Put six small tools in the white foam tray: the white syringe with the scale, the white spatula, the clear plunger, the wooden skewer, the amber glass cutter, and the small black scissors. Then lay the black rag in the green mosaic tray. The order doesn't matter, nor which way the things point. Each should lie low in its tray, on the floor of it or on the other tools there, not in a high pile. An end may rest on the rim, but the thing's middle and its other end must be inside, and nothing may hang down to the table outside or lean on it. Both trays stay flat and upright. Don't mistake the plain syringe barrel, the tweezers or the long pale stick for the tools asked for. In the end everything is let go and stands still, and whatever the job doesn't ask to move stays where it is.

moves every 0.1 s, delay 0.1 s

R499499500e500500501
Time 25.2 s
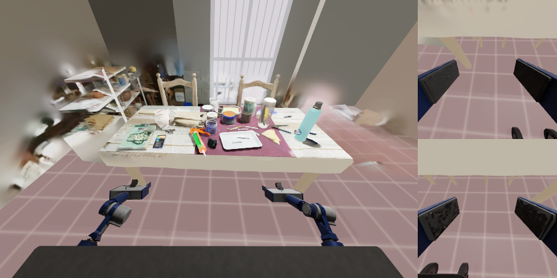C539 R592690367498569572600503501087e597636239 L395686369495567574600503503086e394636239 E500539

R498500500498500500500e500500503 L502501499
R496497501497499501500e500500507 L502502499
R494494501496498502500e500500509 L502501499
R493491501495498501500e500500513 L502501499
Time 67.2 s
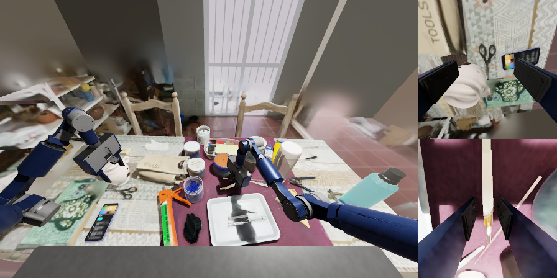C539 R539679360500600500462500593029e569606295 L390635349500600501483501401086e366596294 E500539

hold
hold
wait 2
R500500501500499500471
R500500500500499500471
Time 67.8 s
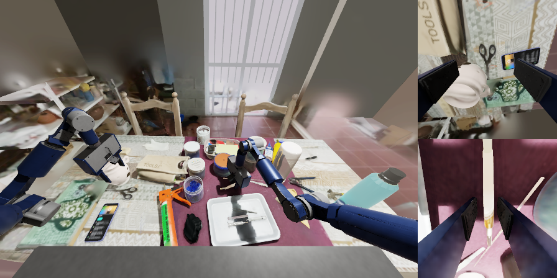C539 R539680360500600500462500593022e569606294 L390635349500600501483501401086e366596294 E500539

R500501500500500500487
R500501500500500500487
R500499501500500500487
R500494500
R500489500
R500487500
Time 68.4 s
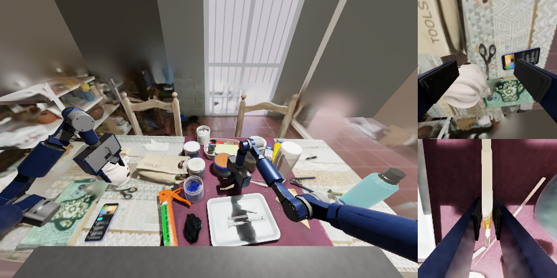C539 R539678359500600499462501592014e569606295 L390635349500600501483501401086e366596295 E500539

R500486500
R500489500
R500495500
hold
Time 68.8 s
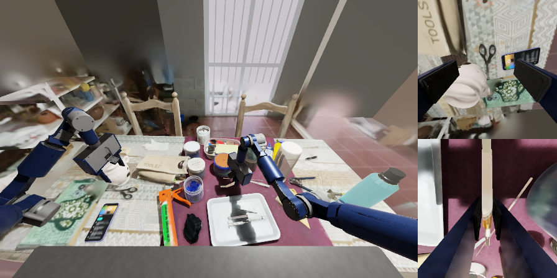C539 R540673360500600499462501592014e569605295 L390635349500600501483501401086e366596295 E500539

hold
hold
R502500500500501500490e502502499
R505500498501504500490e507507497
R509499496502507500490e513513494
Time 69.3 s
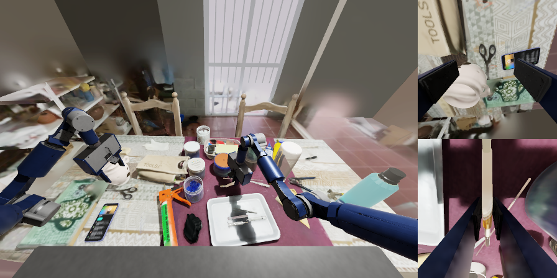C539 R540673360500600500463500593014e570606295 L390635349500600501483501401086e366596294 E500539

R513499492503509500490e518517491
R515499486503510501490e523521487
R515499478503510501490e526522485
R513500470502509500490e529522482
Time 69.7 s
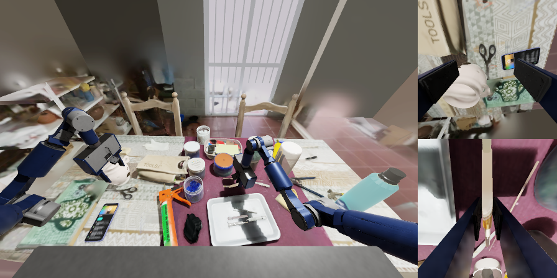C539 R546671354499600505479495598014e579614289 L390635349500600501483501401086e366596295 E500539

R511500461501508500490e531521480
R509502451500506500490e532521477
R508502444500504500490e533519475
R507503438498502500490e532516475
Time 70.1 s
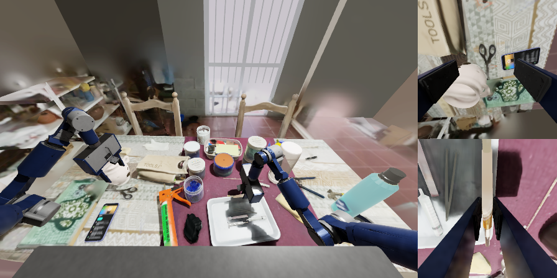C539 R549672333499600506489494599014e592622280 L390635349500600501483501401086e366596295 E500539

R508503437497501500490e529512476
R508502441496499500490e525509479
R508501448496499500490e521506483
R507499461498499499490e516504487
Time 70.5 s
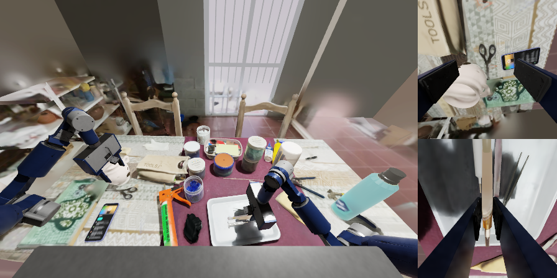C539 R552672308499600501490499599014e603627271 L390635349500600501483501401086e366596295 E500539

R504500477e508502492
R501501491e503501497
R500500498
hold
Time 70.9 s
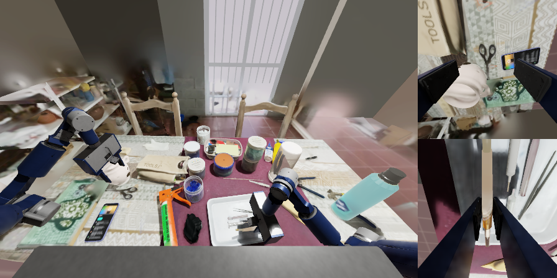C539 R553672302500600500488500599014e606628268 L390635349500600501483501401086e366596295 E500539

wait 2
R500503500
R501505500
R501506500
R500505500
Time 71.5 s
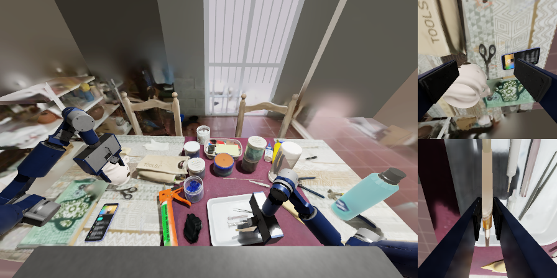C539 R553673302500600500488499599014e606628268 L390635349500600501483501401086e366596295 E500539

R500504500
R500504501
R500504501
R500504500
